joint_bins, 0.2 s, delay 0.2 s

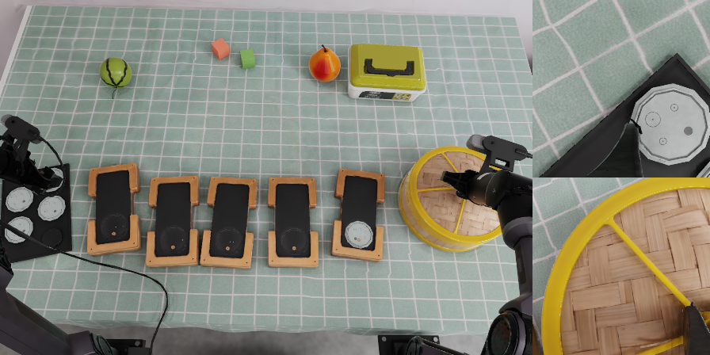R joints -19 86 -52 2 35 5, 326 -421 111, 44 -17 -88, -37 -93 -1, 18. L joints 34 112 -81 -21 54 74, 382 474 59, 27 -15 -95, -51 -86 -1, 72. Camera 9 -4 872, 40 -1 -91, -1 -100 1

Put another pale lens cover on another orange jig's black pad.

128 128 128 128 128 128 0 128 129 126 130 128 126 183
